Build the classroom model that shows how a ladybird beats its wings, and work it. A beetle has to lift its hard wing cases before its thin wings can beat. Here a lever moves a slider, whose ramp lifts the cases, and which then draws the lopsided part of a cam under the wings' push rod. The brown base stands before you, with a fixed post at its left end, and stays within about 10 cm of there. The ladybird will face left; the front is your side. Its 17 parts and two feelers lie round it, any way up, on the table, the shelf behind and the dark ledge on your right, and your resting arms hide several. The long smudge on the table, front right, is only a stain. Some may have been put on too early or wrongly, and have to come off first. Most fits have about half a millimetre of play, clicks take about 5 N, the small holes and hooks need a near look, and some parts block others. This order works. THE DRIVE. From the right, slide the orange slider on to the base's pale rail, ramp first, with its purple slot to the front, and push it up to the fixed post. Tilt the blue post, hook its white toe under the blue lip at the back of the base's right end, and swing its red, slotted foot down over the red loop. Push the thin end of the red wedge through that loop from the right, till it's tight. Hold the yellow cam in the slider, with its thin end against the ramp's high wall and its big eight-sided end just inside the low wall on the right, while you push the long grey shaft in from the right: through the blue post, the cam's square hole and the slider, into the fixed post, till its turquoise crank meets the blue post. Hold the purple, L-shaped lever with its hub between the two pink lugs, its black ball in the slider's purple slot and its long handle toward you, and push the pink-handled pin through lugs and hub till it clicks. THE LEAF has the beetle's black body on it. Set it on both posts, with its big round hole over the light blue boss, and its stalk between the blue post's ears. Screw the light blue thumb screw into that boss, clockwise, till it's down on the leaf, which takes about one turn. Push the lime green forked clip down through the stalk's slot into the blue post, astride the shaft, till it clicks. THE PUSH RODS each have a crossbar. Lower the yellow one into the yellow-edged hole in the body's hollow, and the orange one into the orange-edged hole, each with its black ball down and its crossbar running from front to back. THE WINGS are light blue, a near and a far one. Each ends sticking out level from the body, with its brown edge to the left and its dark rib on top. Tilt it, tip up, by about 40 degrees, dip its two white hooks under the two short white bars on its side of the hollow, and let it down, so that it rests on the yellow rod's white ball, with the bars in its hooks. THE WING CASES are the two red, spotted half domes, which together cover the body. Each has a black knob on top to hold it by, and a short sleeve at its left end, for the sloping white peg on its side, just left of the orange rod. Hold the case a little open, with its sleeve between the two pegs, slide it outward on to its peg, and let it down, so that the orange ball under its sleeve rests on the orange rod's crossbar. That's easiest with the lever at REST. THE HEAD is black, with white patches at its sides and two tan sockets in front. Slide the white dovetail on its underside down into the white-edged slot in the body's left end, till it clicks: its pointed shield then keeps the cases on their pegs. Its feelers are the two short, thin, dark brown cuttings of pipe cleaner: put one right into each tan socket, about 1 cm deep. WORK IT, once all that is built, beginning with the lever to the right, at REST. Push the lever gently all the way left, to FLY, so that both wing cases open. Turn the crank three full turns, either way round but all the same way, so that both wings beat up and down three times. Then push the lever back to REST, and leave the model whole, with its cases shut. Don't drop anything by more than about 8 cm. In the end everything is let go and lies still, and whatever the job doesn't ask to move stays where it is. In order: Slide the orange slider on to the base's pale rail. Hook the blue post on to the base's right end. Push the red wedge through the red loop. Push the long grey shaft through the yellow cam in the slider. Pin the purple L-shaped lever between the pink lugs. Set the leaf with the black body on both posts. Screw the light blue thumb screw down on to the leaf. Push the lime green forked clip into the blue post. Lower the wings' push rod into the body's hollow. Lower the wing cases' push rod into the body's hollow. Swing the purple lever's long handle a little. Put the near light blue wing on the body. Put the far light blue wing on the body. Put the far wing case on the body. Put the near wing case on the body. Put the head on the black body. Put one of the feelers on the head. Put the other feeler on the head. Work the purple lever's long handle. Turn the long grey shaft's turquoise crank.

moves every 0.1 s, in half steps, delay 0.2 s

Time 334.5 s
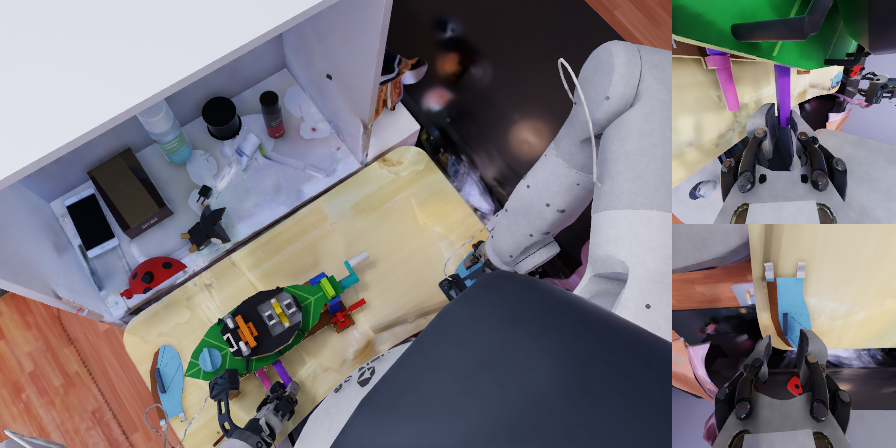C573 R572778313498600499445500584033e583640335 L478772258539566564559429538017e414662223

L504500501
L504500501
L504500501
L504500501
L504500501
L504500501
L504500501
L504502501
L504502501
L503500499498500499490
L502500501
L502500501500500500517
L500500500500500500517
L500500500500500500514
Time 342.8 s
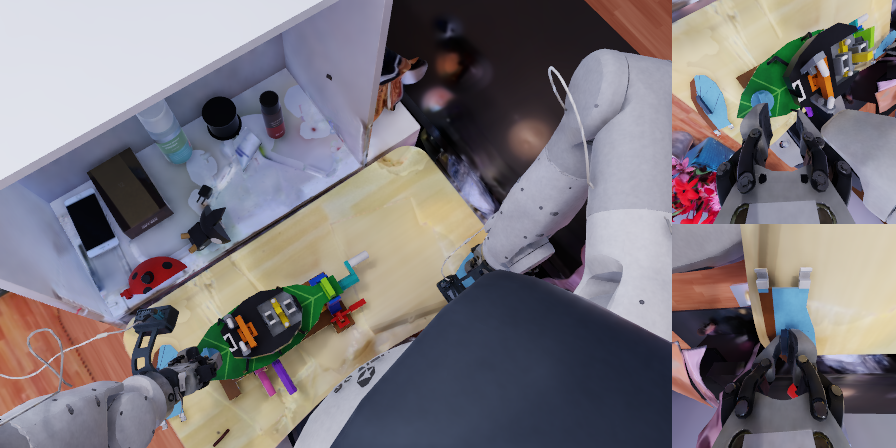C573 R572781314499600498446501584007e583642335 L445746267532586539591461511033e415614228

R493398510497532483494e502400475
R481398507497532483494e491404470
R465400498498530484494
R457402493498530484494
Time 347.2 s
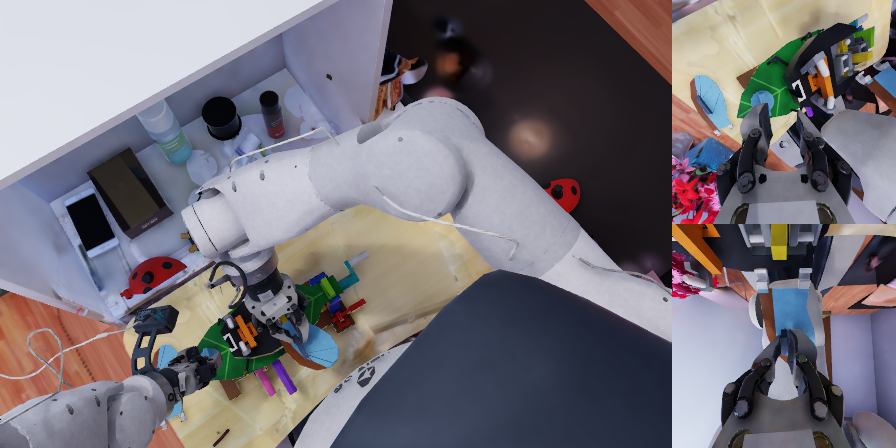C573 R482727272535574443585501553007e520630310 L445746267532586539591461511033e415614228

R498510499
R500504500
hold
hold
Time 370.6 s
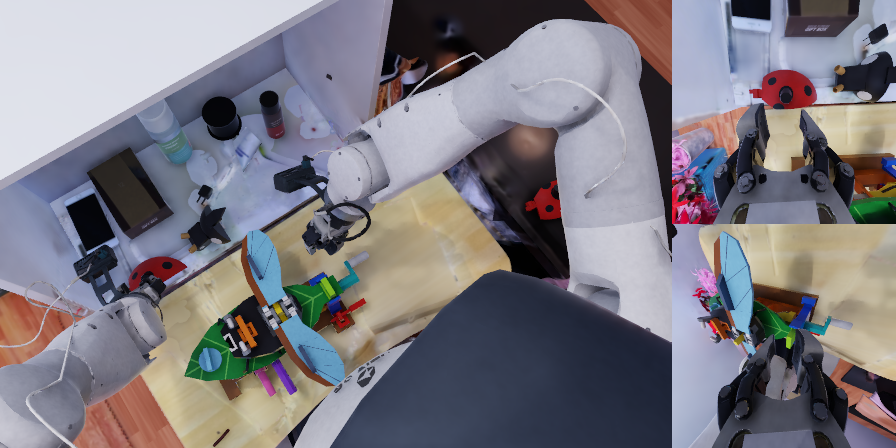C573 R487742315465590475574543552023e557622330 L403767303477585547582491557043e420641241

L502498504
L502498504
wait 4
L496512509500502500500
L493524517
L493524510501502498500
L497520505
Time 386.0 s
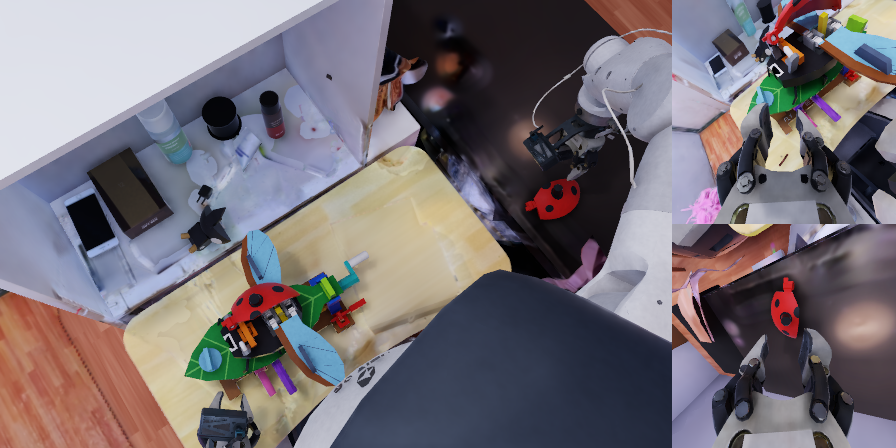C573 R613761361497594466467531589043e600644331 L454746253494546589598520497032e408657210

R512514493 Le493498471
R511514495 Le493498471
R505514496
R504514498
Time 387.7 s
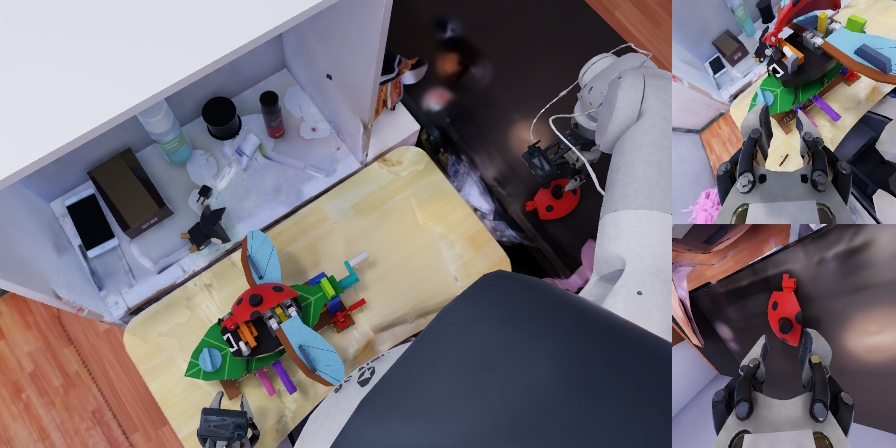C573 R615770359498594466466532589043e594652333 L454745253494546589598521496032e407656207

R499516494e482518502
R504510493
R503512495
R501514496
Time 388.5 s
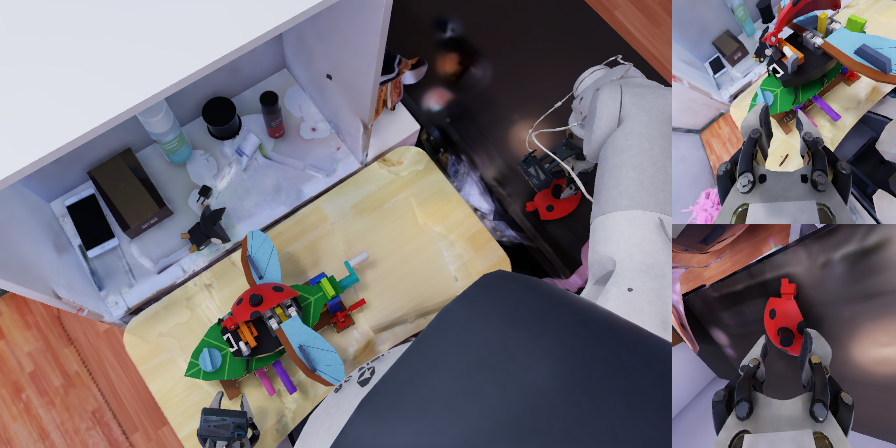C573 R615776357498594466467532589043e591656333 L454745253494546589598521496032e407656207

R497500501500502500460
R498500499500500500470
R500500500500500500483
R500500500500500500483
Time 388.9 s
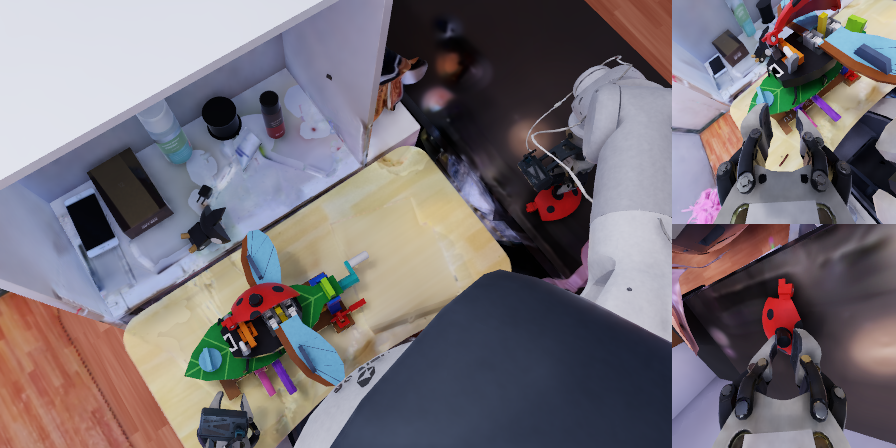C573 R615776357498594466467532589018e591656333 L454745253494546589598521496032e407656207

R500500500500500500483
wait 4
R500484500
R500466500
R489442495503500499490
R479426488506500499490
R446422473509498501490
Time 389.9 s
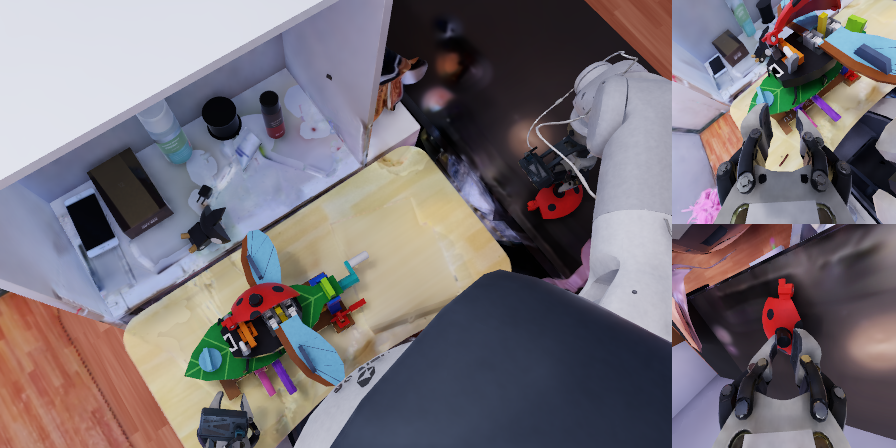C573 R615772357499594466467532589018e591651333 L454745253494546589598521496032e407656207

R422426462512498501490e461374490
R420440458509498501490e452400489
R440454460
R443464462504500498490
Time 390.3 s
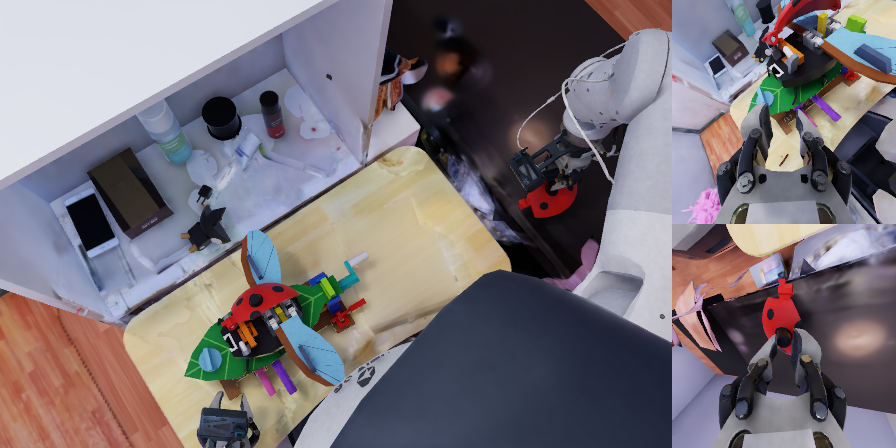C573 R603758352499596473466525591018e588629333 L454745253494546589598521496032e407656207

R462476477
R461476476503498499490
R454474472504498498490
R438468466504498501490
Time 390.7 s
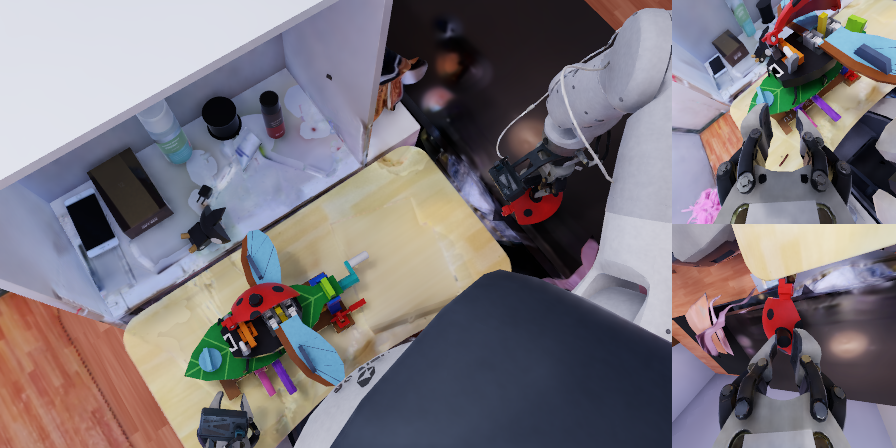C573 R593752346501597476465523591018e582618330 L454745253494546589598521496032e407656207

R458478477
R460480478502498501490
R451476472504498498490
R437470465504498501490
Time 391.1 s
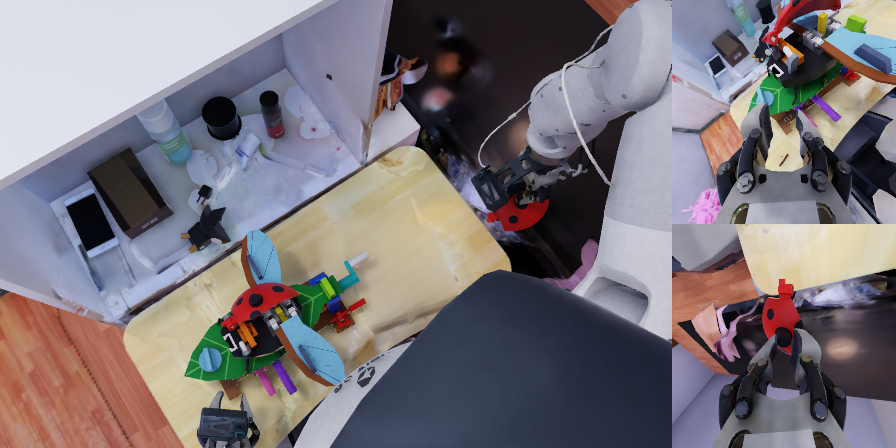C573 R584747341501598478465521591018e577611327 L454745253494546589598521496032e407656207

R458480477
R460482478503498499490e471478483
R451478472e462472477
R438472463503498499490
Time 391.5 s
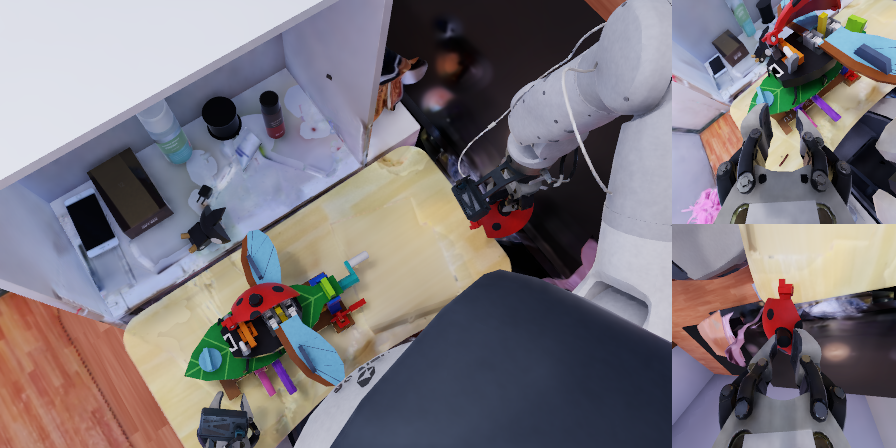C573 R574742336501598481464518592018e572605323 L454745253494546589598521496032e407656207

R460482478
R460482478503498499490
R450480471
R437476465503496499490
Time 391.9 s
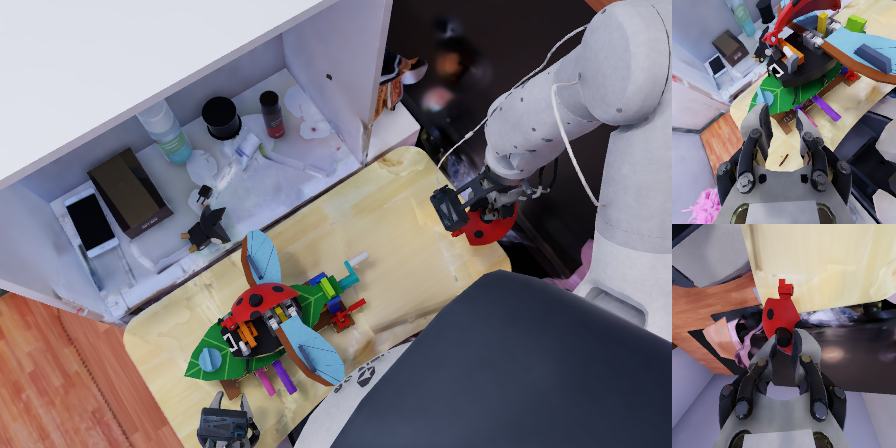C573 R565738331502599483464517592018e566600319 L454745253494546589598521496032e407656207

R460484478
R460482478503498499490
R450480471506500499490
R438476466504496501490
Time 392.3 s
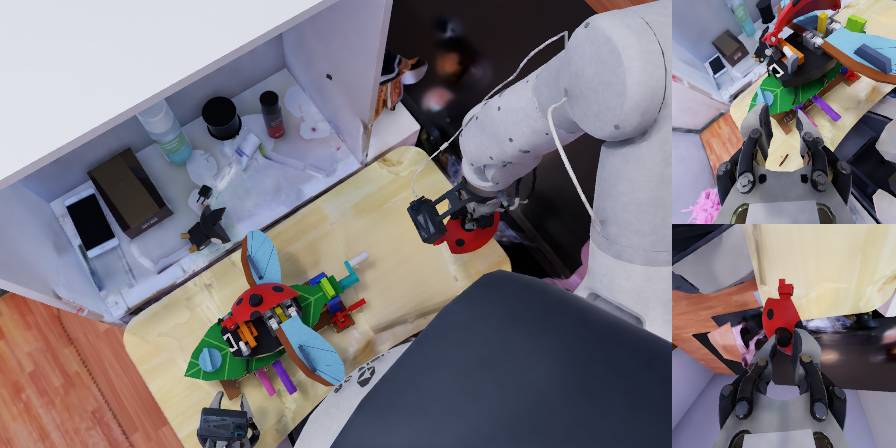C573 R555735326503599485464515592018e560596314 L454745253494546589598521496032e407656207

R461484476
R460484478503498499490
R448482470
R437478465504496501490
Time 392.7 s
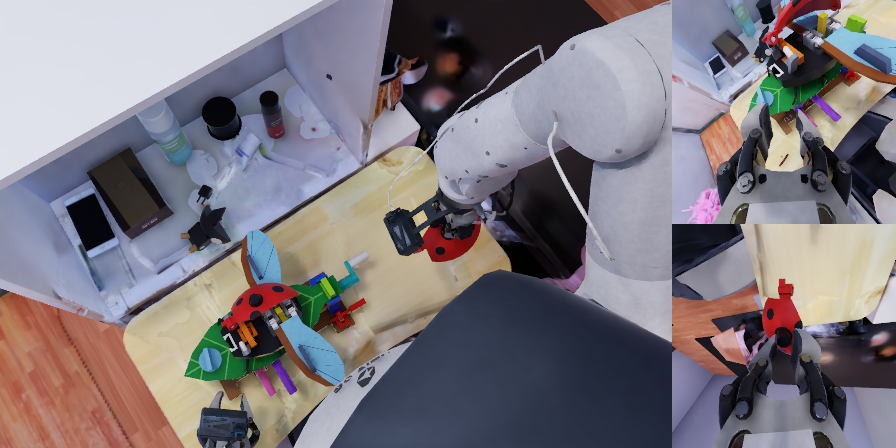C573 R545731320503599488463513592018e555592309 L454745253494546589598521496032e407656207

R460484478
R460484478503496499490
R448482473504498498490
R436480467
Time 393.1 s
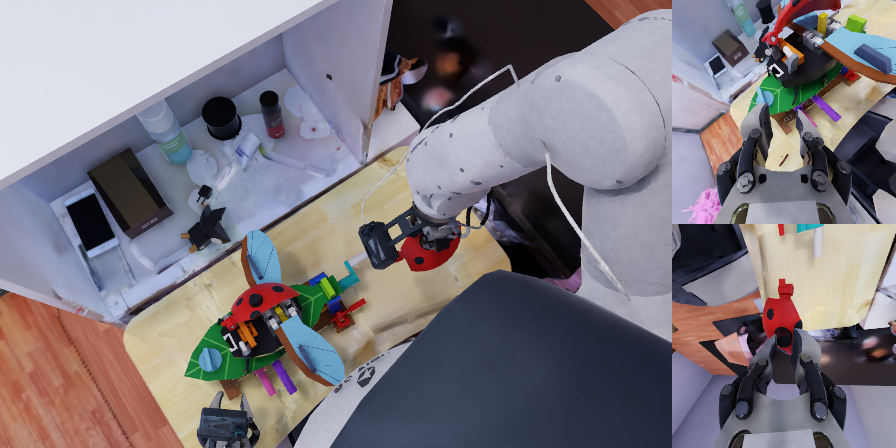C573 R535727315503599490463511592018e551590303 L454745253494546589598521496032e407656207

R457486481
R457486481504498501490
R446482473
R435480468506496499490
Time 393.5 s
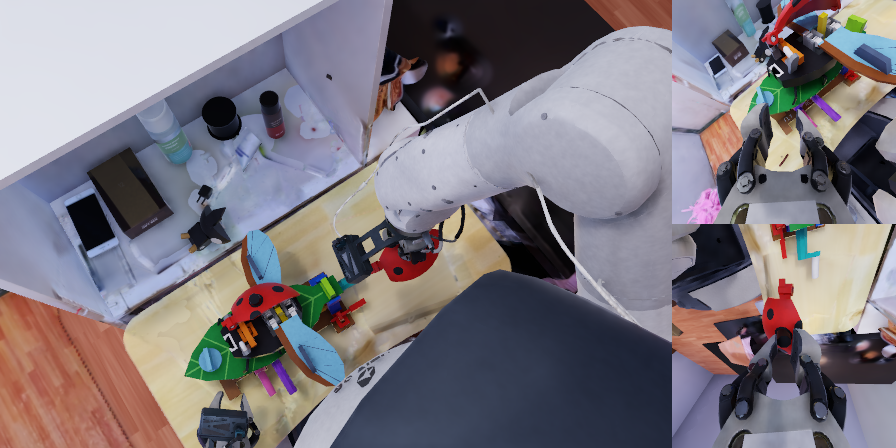C573 R525724309504600491462510592018e546588298 L454745253494546589598521496032e407656207

R456486480e498498496
R456488480e502502504
R442484471503500502490
R430482468506498502490
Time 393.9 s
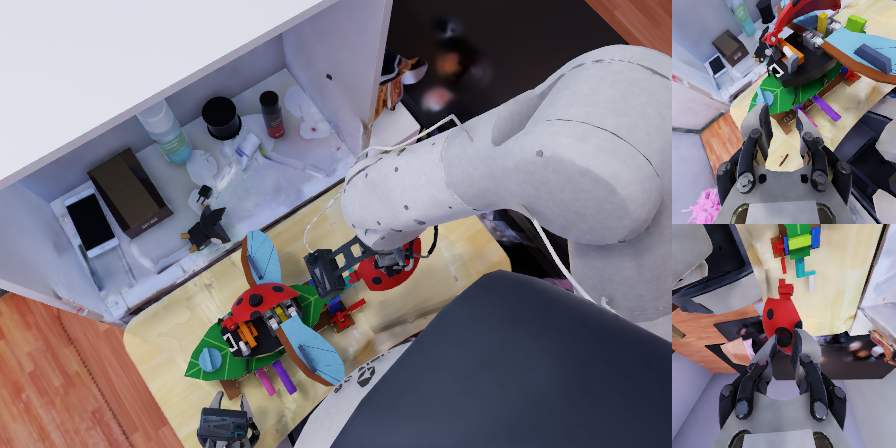C573 R515721304506600494462507592018e543587293 L454745253494546589598521496032e407656207

R456488480e496506507
R455488482504496501490e499510516
R443488469
R431486463502498501490
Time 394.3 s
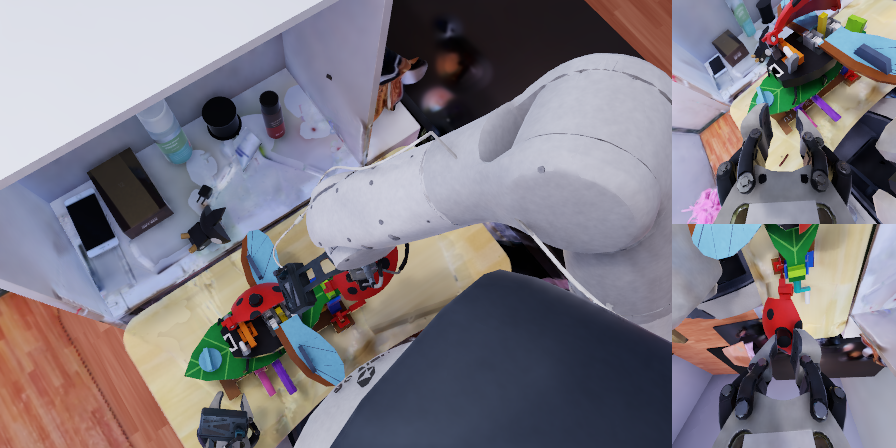C573 R505718299506600498461504592018e541588292 L454745253494546589598521496032e407656207

R454490479
R454490479504498501490e489516517
R444490472506498499490e481522521
R429488459503498502490
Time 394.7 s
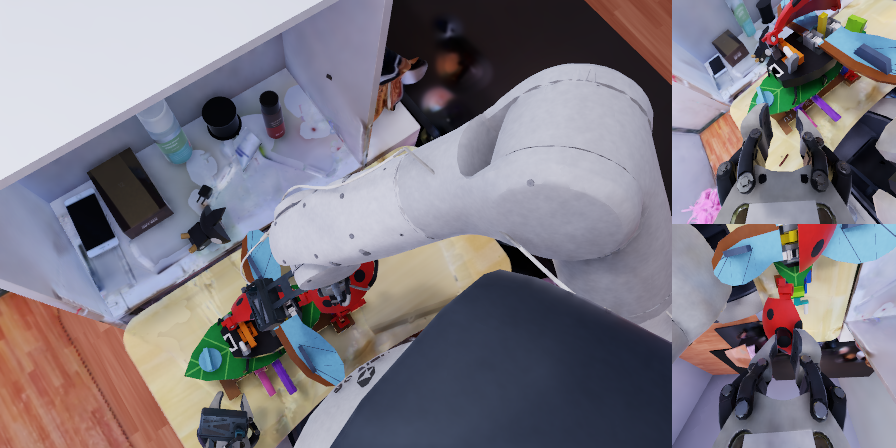C573 R495716294506600500460503592018e537590291 L454745253494546589598521496032e407656207

R452494475
R455496477503498499490e478524512
R446496473507498497490e470534516
R430496460504498501490
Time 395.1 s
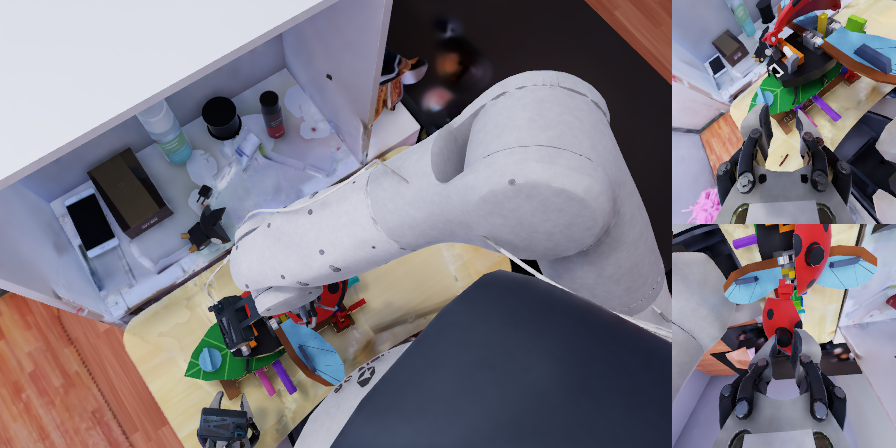C573 R484714289506600503460500591018e533594292 L454745253494546589598521496032e407656207

R452498471
R460506478504498501490e473534508
R459510482508498498490e469542513
R458514472
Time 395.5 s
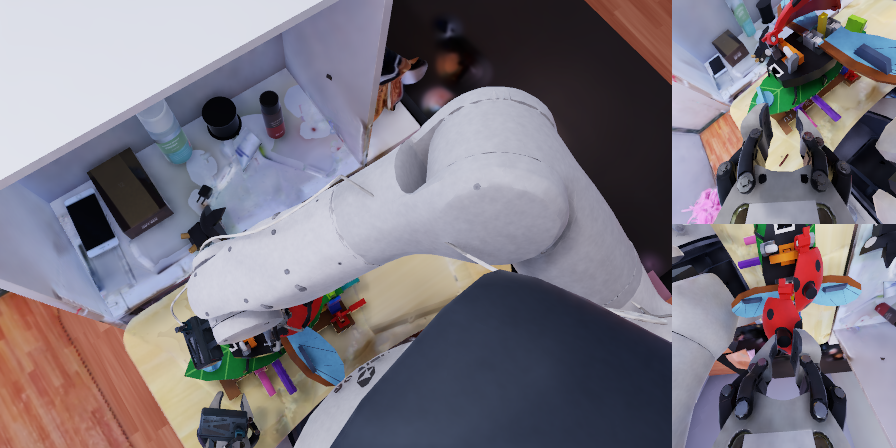C573 R474714283507599507458496591018e527599292 L454745253494546589598521496032e407656207

R467512478503498499490
R476506489
R487512494503500499490e489536527
R494516498e495540540
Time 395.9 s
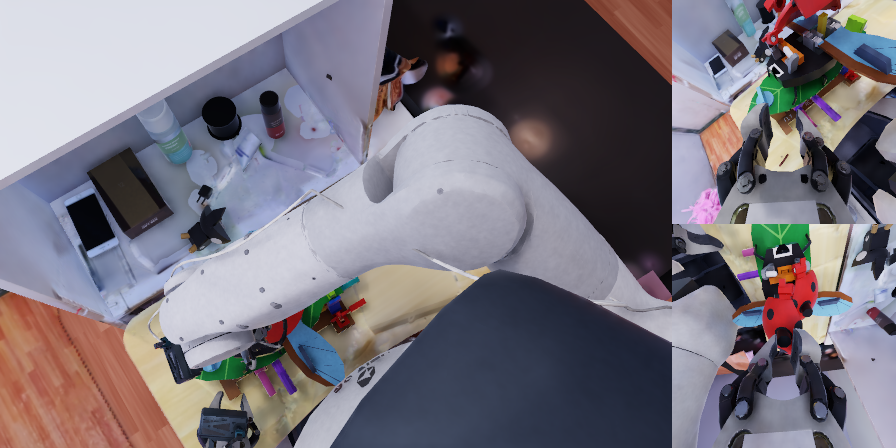C573 R467716279508599511457494590018e521606293 L454745253494546589598521496032e407656207

R499518490
R498514496
R496514502e497528522
R496516502e497534527
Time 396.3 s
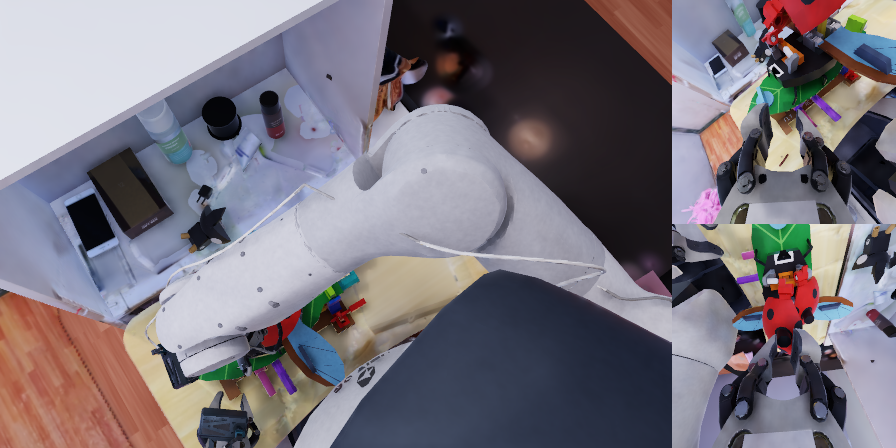C573 R466719278508599512457493590018e519611297 L454745253494546589598521496032e407656207

R499516494
R499508497
hold
hold
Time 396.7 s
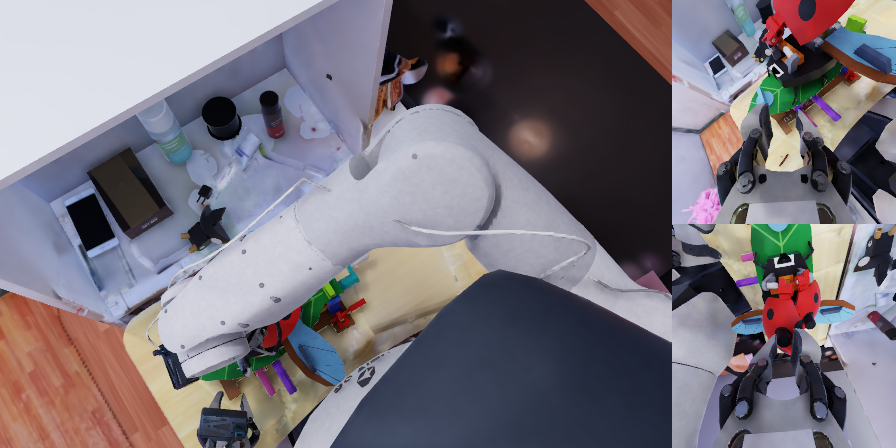C573 R466722278508599512457493590018e519616300 L454745253494546589598521496032e407656207

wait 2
R499510504503500499490
R499518504
R502518501
R501514498e498530521
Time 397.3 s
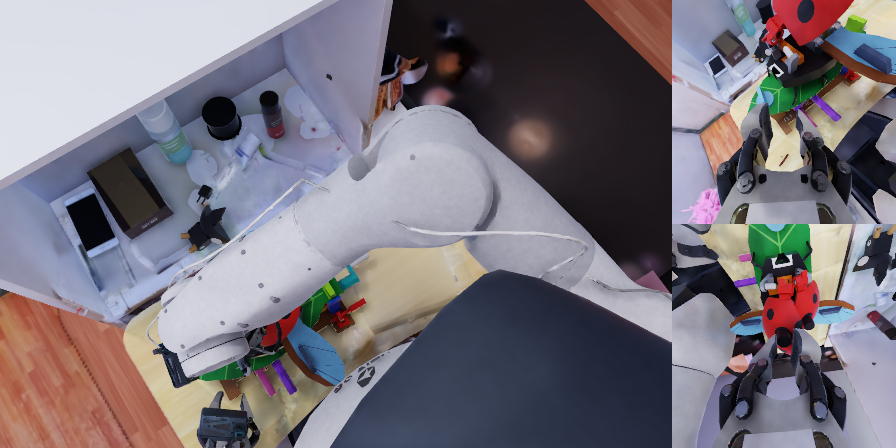C573 R465723279508599512457492590018e518617300 L454745253494546589598521496032e407656207

R502512497e501534524
R507510486
R507506486
R509504487
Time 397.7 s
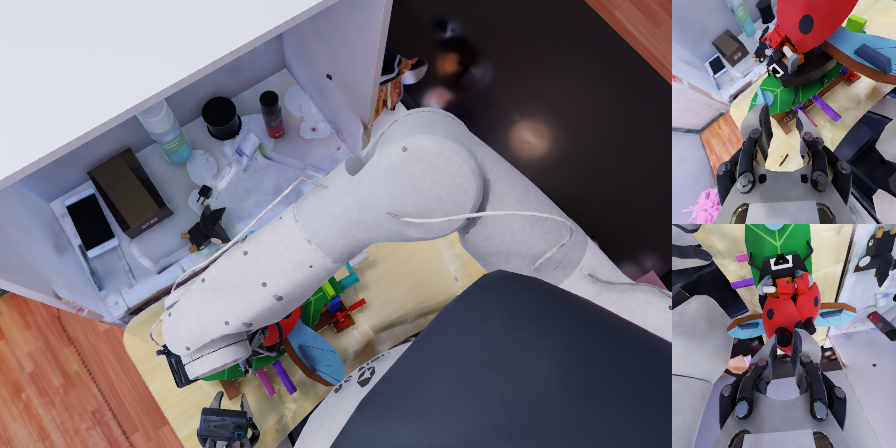C573 R466726279508599513457491590018e518621302 L454745253494546589598521496032e407656207

R509504487e501520513
R507504490e501520513
R506502492
R503502495
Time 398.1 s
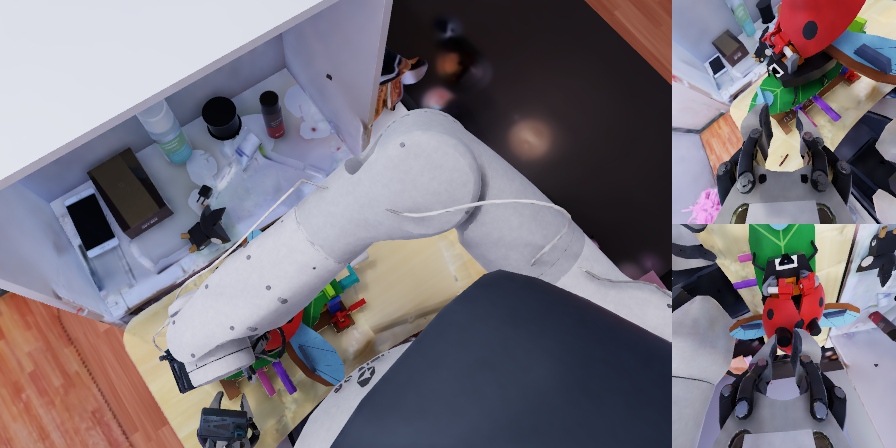C573 R466726277508599514457491590018e518622303 L454745253494546589598521496032e407656207

R503502495
R503502495
R503502495
R503500495
R502500497
R501500498
hold
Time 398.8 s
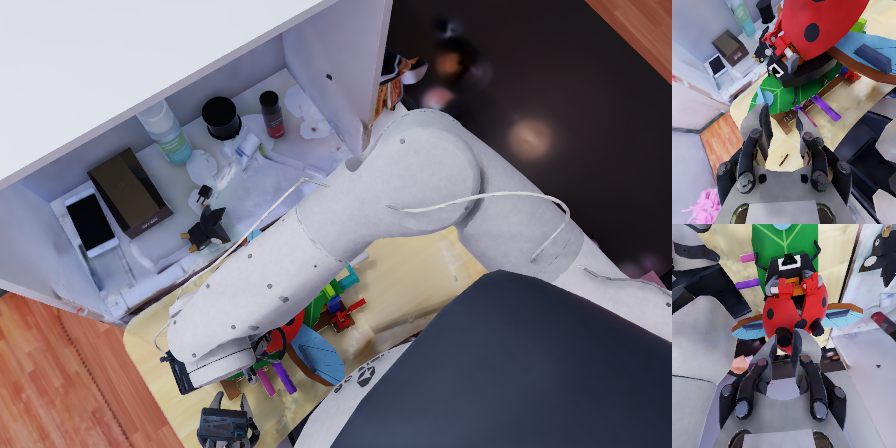C573 R467727277508599513457492590018e518623304 L454745253494546589598521496032e407656207

hold
R502502497
R504504493
R507504490
R508504488
R511506495493494510490e521512533
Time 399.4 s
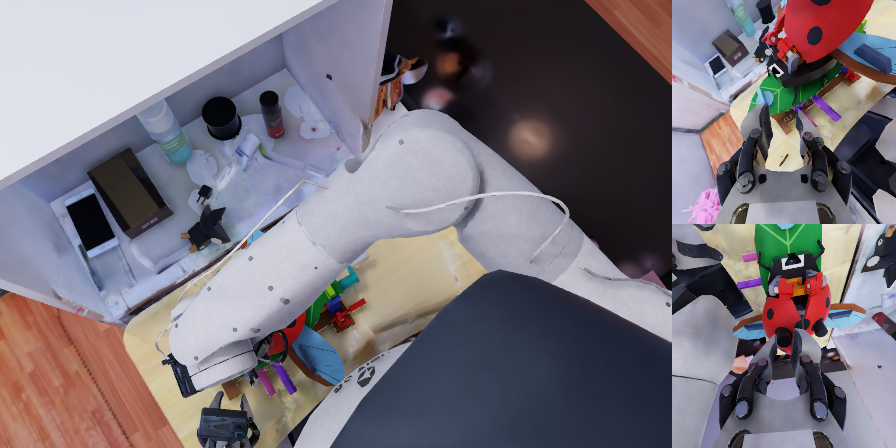C573 R468727276508599513457492590018e519624305 L454745253494546589598521496032e407656207

R512508503487490520490e545510562
R512510508482492524490
R510510507486492522490
R508508506489492517490
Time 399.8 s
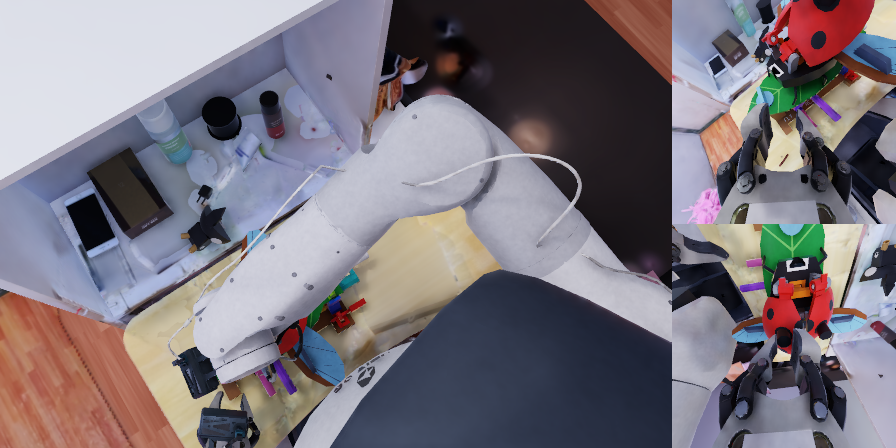C573 R469728276498600508454493588018e523625311 L454745253494546589598521496032e407656207

R507508504490494515490
R507510504488494514490
R506512506488492514490
R505510503492496512490
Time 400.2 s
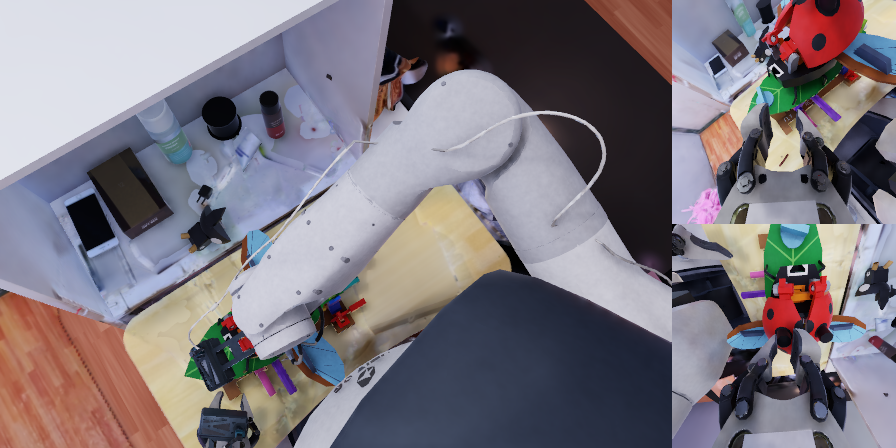C573 R470730277485599499450493586018e531626318 L454745253494546589598521496032e407656207

R503504502
hold
hold
hold
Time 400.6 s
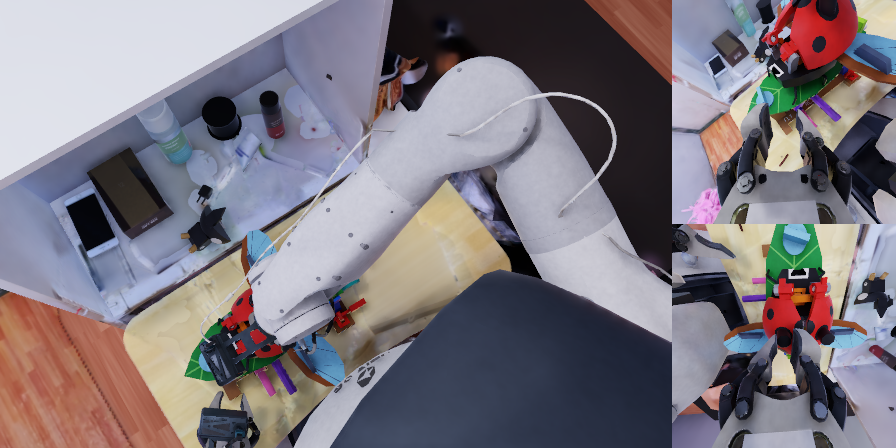C573 R470731278479598494448494585018e535627322 L454745253494546589598521496032e407656207

R502502501500500500514
R500502500500500500511
R500502500500500500509
hold
hold
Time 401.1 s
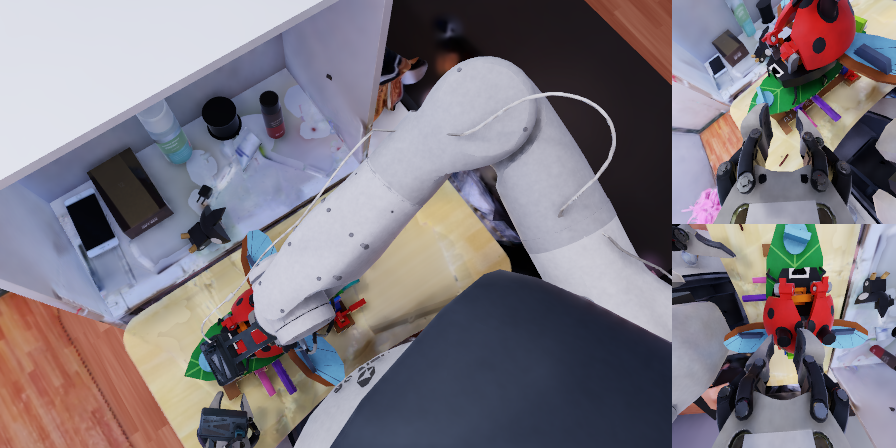C573 R471732278479598494448494585027e535627322 L454745253494546589598521496032e407656207

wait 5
R504482501 L478506504498504503500
R508464503 L454512510497506505500
R501454513 L436514520499510509500
R494456520499500502500 L431516524498512511500
R491458525498500503500 L430518525497514512500
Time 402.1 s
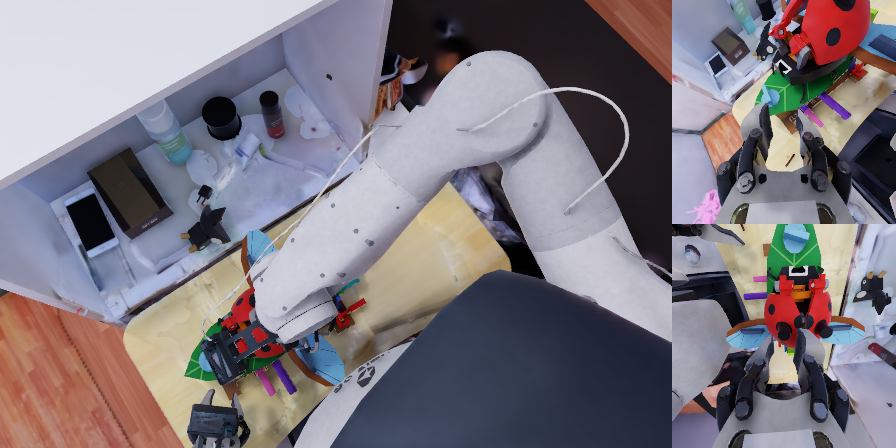C573 R471728278479598494448494585027e537625323 L448747254496547588597522493032e406653209

R476470539494502508500 L438516528497514512500
R461482555491504513500 L444516530495512511500
R454490561490506515500 L448514530496512509500
R454504558491506513500 L449512533498514511505
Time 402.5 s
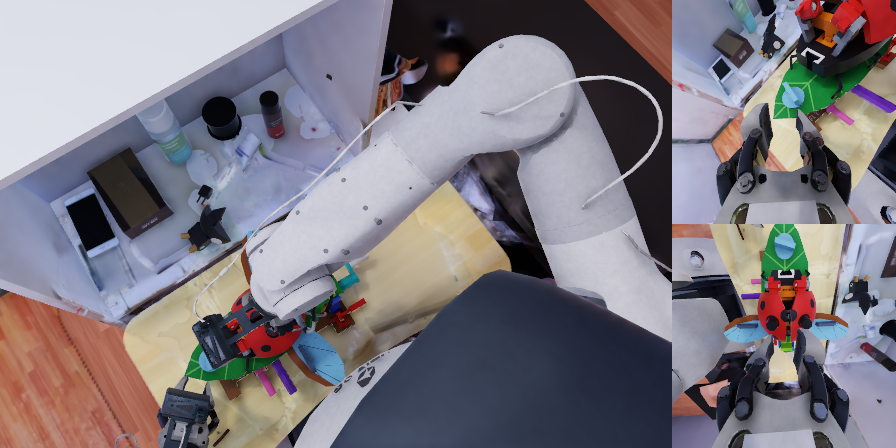C573 R468721284475596491448495585027e542622325 L436751259500550587595528484032e407647215

R452516554491504513500 L449514536497512512505
R450522553491504513500 L450516539495512511500
R451528549489506512500e492530504 L456516540496514509500
R451534544489506512500e488534504 L457514543498514511500
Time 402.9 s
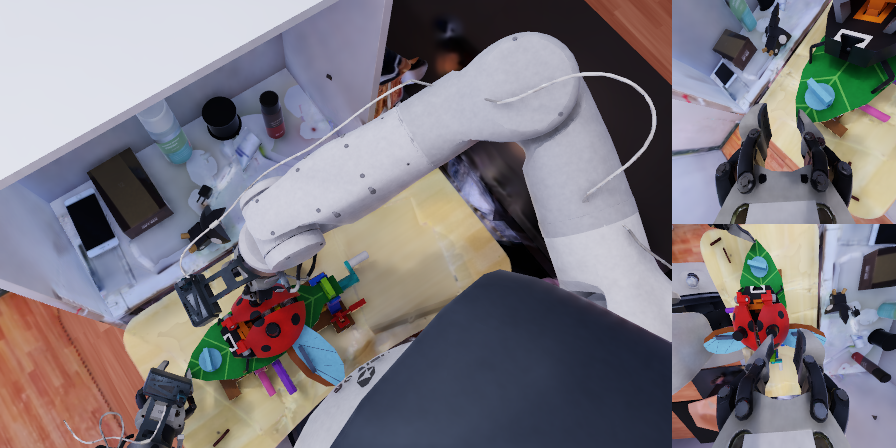C573 R458722295465592485450495587027e545627328 L426754265504552585591534475036e408644221

R452538543491504513500 L458514544498512511500
R457542532490504515500 L461516551497514512500
R460544524488504514500 L463520559494516513500
R462548518488504514500 L463522562494516513500
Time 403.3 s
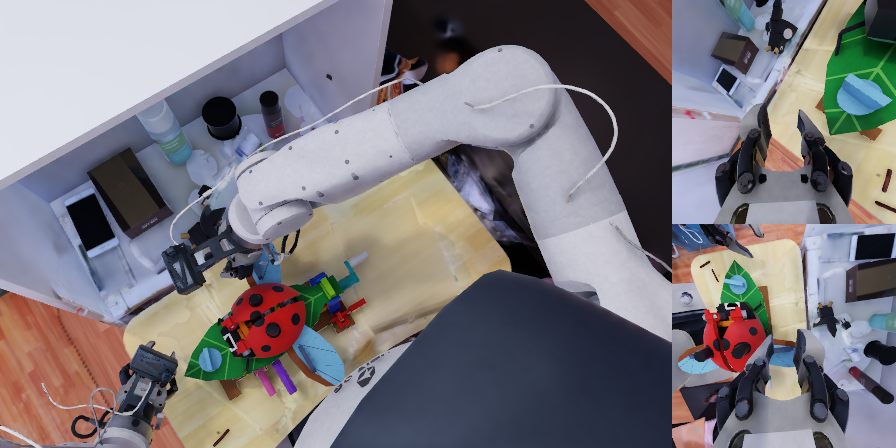C573 R448728303455587480453496588027e544635329 L418758274508555583586539467037e411644226

R475532512494504508500 L475514541497512508500
R488526499494502506500 L486516543497512508500
R487524491493502510500 L489522555495514511500
R489530488491502511500 L489522570496518514500
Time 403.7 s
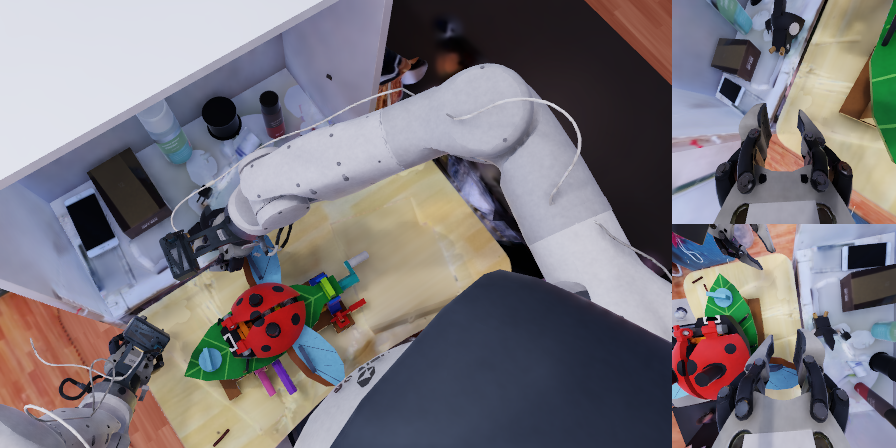C573 R442736307447581476456498590027e542644329 L412761284511558580580543457037e414646232

R494522494493502507500 L494514549496512509500
R499510502 L504514548496512509500
L514522558495516511500
L518522570497518512500
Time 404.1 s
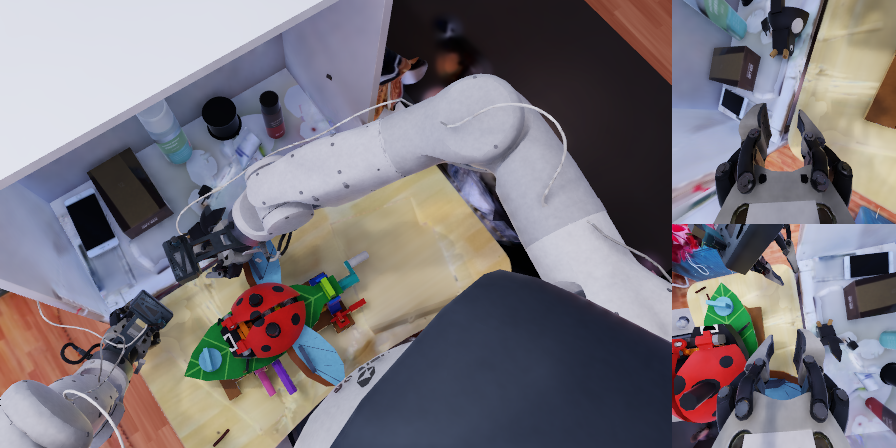C573 R440740305442577472456500590027e542648329 L410765295514562577572547449037e419649238

L513516545497512508500
L522514539496510507500
L528516541496510507500
L533512544498510506500
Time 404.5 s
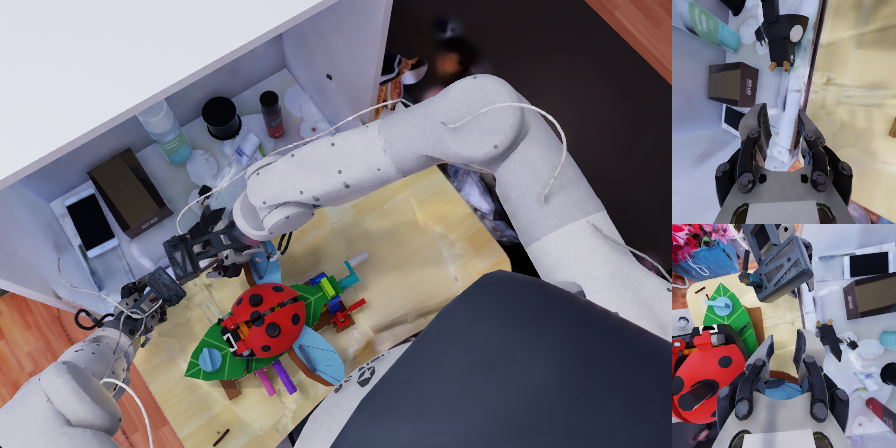C573 R440740305442577472457500590027e542648329 L412769306517566574563550441037e424653243

L528512533498508506500
L522508524498506503500
L515510520
L511512517
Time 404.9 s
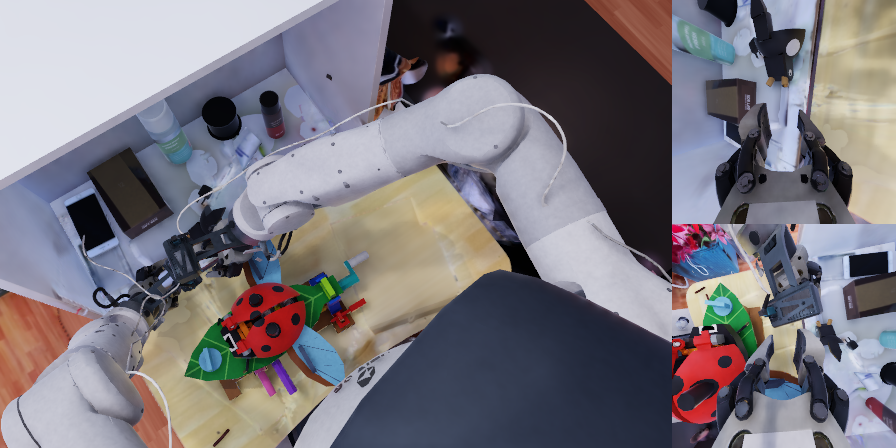C573 R440740305442577472457500590027e542648329 L417771313518568571557552436037e428656246

L510514514
L508512513
L508510513
L507506507
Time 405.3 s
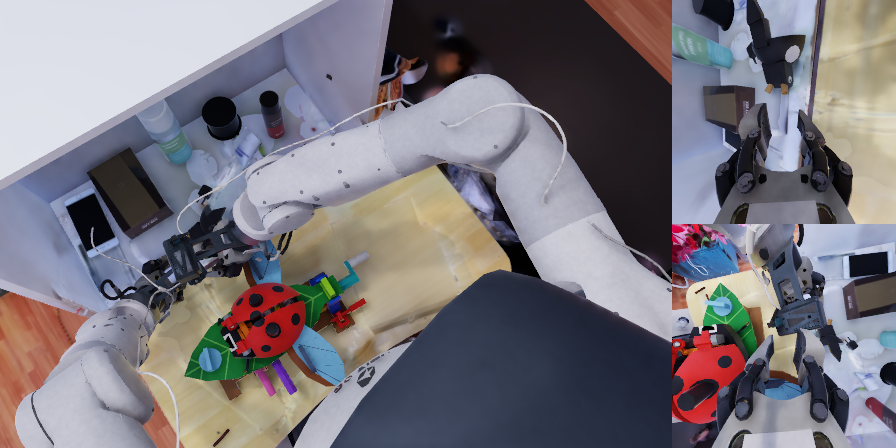C573 R440740305442577472457500590027e542648329 L419773316518568571556552436037e430658247

L505502503
hold
hold
hold
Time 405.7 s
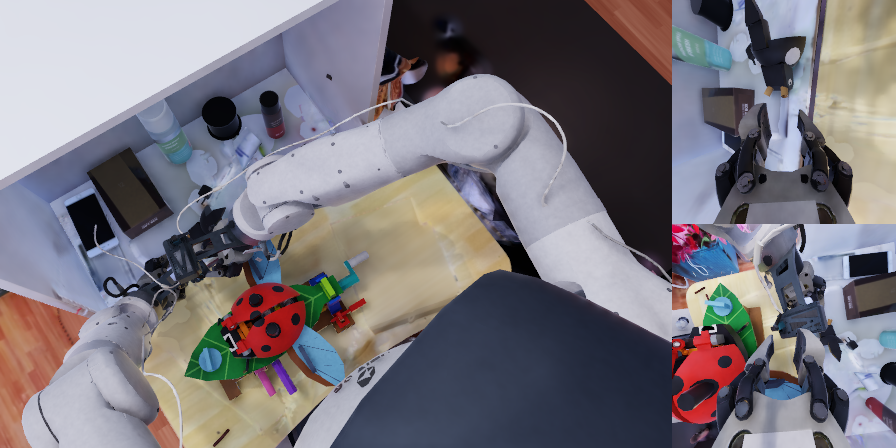C573 R440740305442577472457500590027e542648329 L419774317518568571556552436037e431660247

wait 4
R501500498 L485500490
R499500497 L470500477
L443502462
L432504454
L447504464
L453504469
